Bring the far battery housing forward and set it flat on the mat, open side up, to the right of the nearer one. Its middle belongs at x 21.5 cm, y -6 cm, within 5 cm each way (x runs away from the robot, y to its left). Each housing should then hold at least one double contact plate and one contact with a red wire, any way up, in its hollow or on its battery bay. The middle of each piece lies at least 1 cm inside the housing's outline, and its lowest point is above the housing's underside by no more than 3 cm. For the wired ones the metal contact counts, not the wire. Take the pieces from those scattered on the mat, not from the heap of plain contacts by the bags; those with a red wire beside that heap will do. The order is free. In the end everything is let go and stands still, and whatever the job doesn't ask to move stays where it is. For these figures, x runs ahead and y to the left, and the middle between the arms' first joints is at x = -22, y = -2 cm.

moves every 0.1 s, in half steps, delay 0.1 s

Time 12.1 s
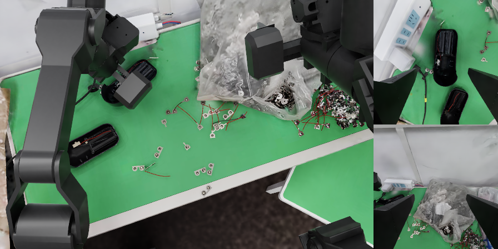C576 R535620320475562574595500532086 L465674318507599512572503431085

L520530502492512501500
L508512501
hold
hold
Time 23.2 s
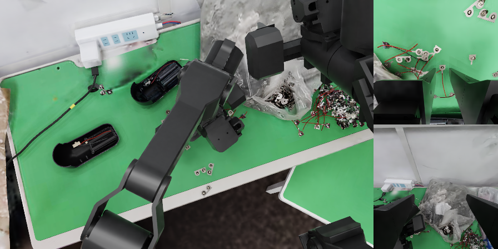C576 R535620320475562574595500532086 L505690297501600500421501439021

L500510500
L502510500
L500510500
L500508500
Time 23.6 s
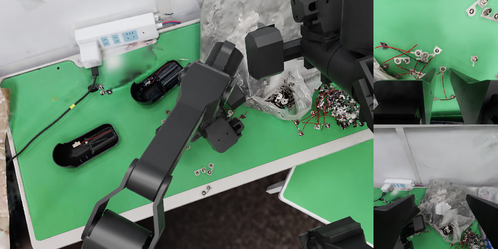C576 R535620320475562574595500532086 L505692297501600500421501439021

L500508500
L500510500
L500500500
L500500500
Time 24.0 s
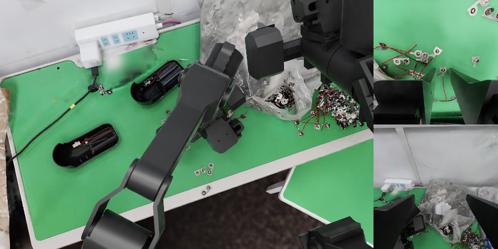C576 R535620320475562574595500532086 L505692297501600501421501439021

hold
hold
L500502500500500500485
L500502500500500500485
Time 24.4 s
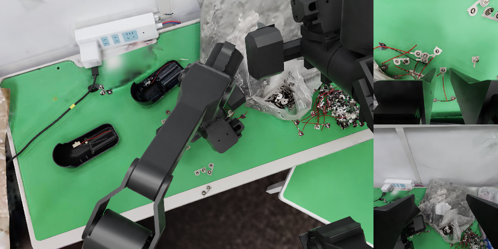C576 R535620320475562574595500532086 L505692297500600500421500439012

L500502500500500500495
L500502500
hold
hold
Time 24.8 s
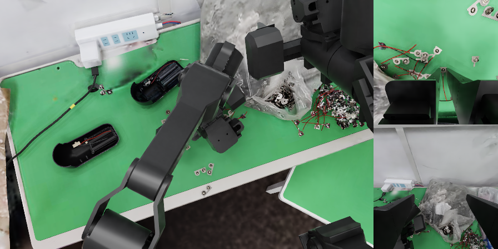C576 R535620320475562574595500532086 L505692297500600500421501439007

L500492500500500500506
L500484500
L486474498500484500500
L471464495500468498500
L457458493500460498500
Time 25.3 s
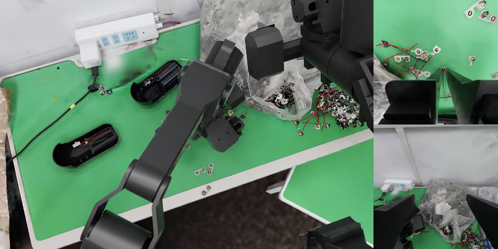C576 R535620320475562574595500532086 L503688297500600500427500431007

L451458492502460500500
L469476494500476500500
L490490497500492500500
hold
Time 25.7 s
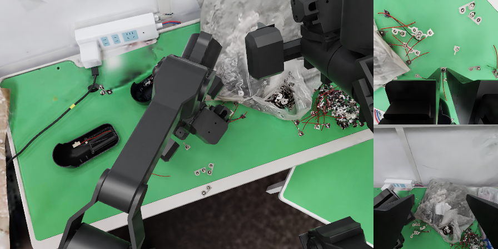C576 R535620320475562574595500532086 L497683296501600500442501419007

hold
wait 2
L486496502500492500500
L454492501500472500500
L408488503500446500500
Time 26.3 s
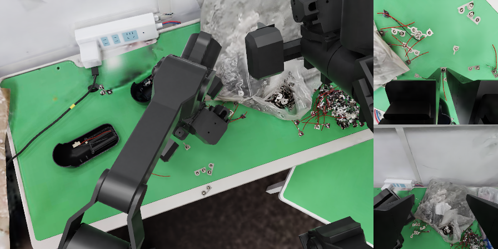C576 R535620320475562574595500532086 L493682296501600500446501416007

L375484497500424498500
L357482487500412498500
L358484475498410498500
L373486467498416498500
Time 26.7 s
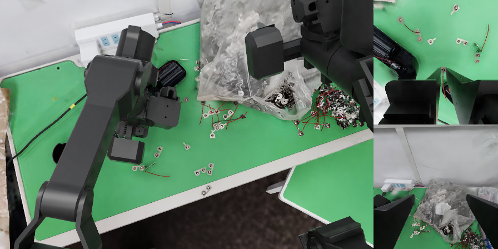C576 R535620320475562574595500532086 L466678294501600501501501400007

L401490467498432500500
L441494475500456500500
L476498489500484500500
L496498497
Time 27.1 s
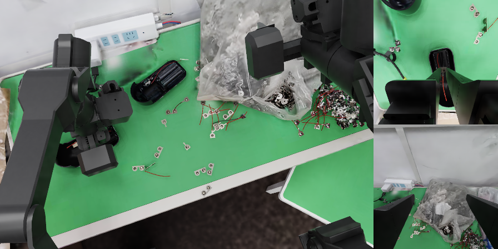C576 R535620320475562574595500532086 L453676289500600500535500406007

hold
hold
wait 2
L498520498
L493556495
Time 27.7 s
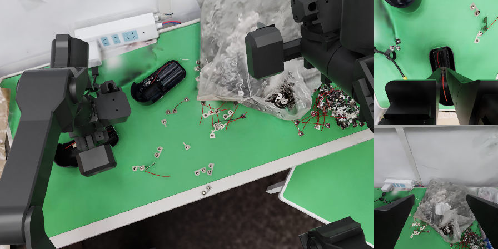C576 R535620320475562574595500532086 L453677289500600500534500406007

L491566491500498500500
L495540493
L500510498
hold
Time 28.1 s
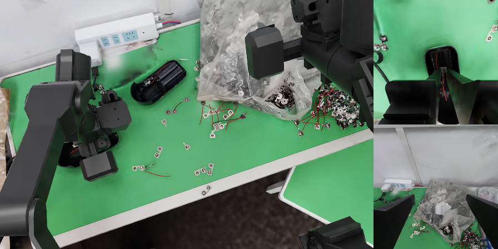C576 R535620320475562574595500532086 L452686288500600500534500406007

hold
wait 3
L500498500500500500514
L500500500500500500508
L498488502
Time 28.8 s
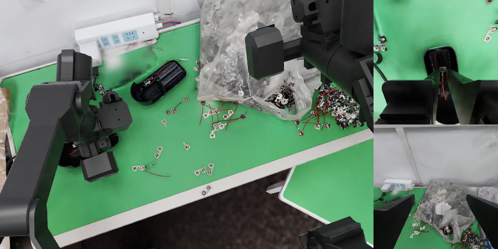C576 R535620320475562574595500532086 L452686288500600500534500406020

L500480500500500500495
L500462500500500500506
L500450498
L507456493500516500508
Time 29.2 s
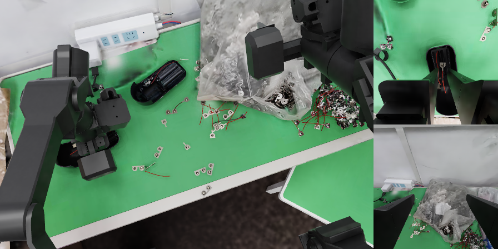C576 R535620320475562574595500532086 L452679288500600501534501406014

L515472488500532500508
L511490493500524500506
L503498496500508500500
hold
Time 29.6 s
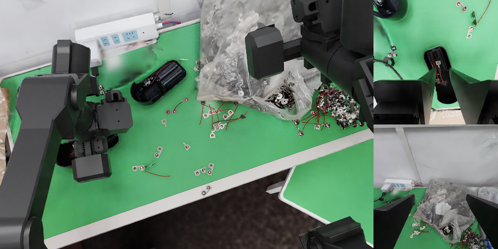C576 R535620320475562574595500532086 L453675287500600501521500402023

hold
hold
hold
L513508494500502500500
L540528479498508500500
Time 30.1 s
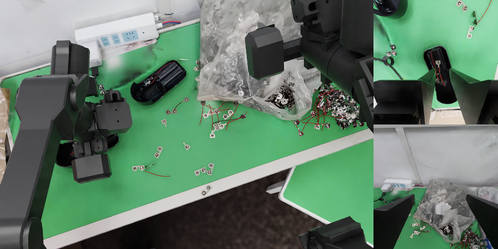C576 R535620320475562574595500532086 L454676286500600501521501402023

L570552459500516500500
L580564444500520500500
L572562441500518500500
L545540456500512500500
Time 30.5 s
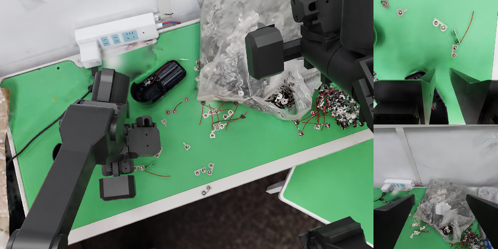C576 R535620320475562574595500532086 L468687276500600500509500400023

L518518480
L502502498
hold
hold
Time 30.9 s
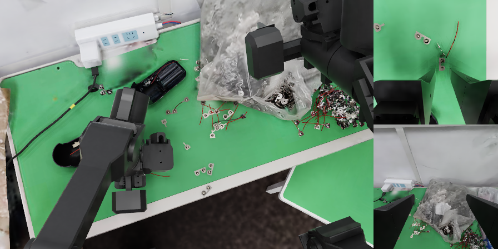C576 R535620320475562574595500532086 L471689274500600500507500400023

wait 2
L502504502
L506506501
L506508499
L504506498
L502506500
L504508500
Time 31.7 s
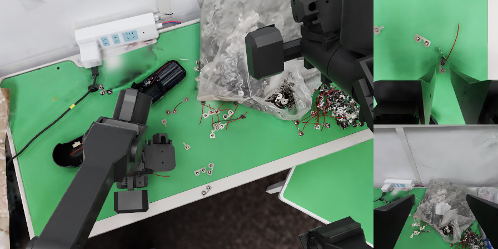C576 R535620320475562574595500532086 L471690274500600501506500400023

L504510500
L504510498
L500510500
L500510500
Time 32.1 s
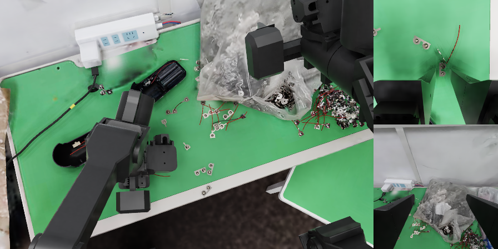C576 R535620320475562574595500532086 L472692274500600501506501400023

L500508500
L500500500
L500500500
hold
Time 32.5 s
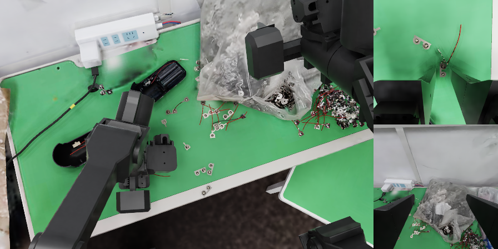C576 R535620320475562574595500532086 L472692274500600501506501400023

hold
L500502500502500500484
L500502500500500500484
L500500500500500500500
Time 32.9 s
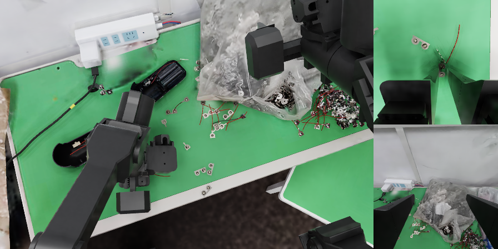C576 R535620320475562574595500532086 L472692273500600499506499400007

L500500500500500500506
L500498500500500500506
hold
hold
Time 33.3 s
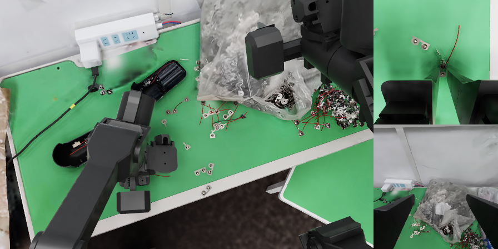C576 R535620320475562574595500532086 L472692273500600500506500400011

hold
L500500502500500500505
L500500502500500500505
L500502500
hold
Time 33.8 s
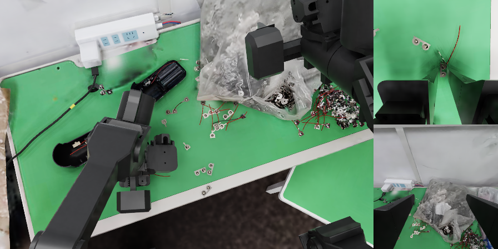C576 R535620320475562574595500532086 L472692273500600500506500400015

L500504500
hold
L500500500
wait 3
L500500500500500500491
L500500500500500500491
hold
hold
